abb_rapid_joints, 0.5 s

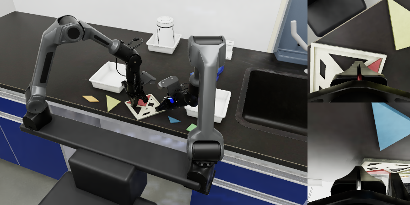R joints 23 117 -38 -51 -39 16, 319 -64 23, 37 67 -65, -88 48 0, 0. L joints -42 119 -72 3 49 -16, 274 56 20, 1 1 -100, 48 88 1, 0. Camera -515 -365 730, 72 30 -62, 39 -92 0
T_ROB_R: MoveAbsJ [22.9,117.1,-38.4,-51.0,-39.2,16.0], vmax, fine, tool0;
T_ROB_R: g_MoveTo 0.0;
T_ROB_L: MoveAbsJ [-42.4,119.0,-72.1,2.8,48.6,-16.1], vmax, fine, tool0;
T_ROB_L: g_MoveTo 0.0;

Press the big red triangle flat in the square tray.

T_ROB_R: MoveAbsJ [22.8,117.5,-38.4,-51.7,-37.7,16.5], vmax, fine, tool0;
T_ROB_L: MoveAbsJ [-43.1,119.2,-72.0,1.5,48.3,-16.5], vmax, fine, tool0;
